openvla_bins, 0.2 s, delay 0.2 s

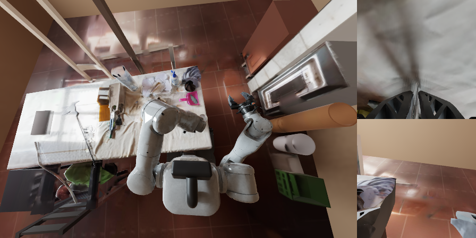R 386 -158 670, -19 -84 51, 97 -25 -5, 79. L 51 47 864, -23 7 97, -42 89 -17, 5. Camera 870, -9 -22 -97

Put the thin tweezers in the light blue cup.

128 128 128 128 128 128 255 128 127 121 118 154 118 0
